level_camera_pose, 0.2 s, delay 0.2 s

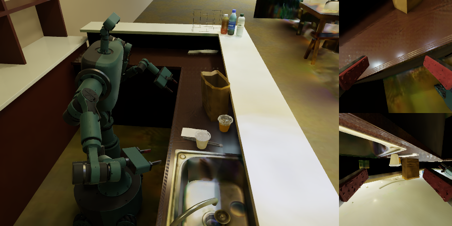R -79 845 855, 78 31 54, -57 0 82, 86. L 29 848 1585, 73 69 -5, -38 33 -86, 86. Base. Camera 1112, 0 56 83, 100 0 0
R480711464578531554443500582086 L507712646573569495462533414086 B500500500

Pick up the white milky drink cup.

B518508506
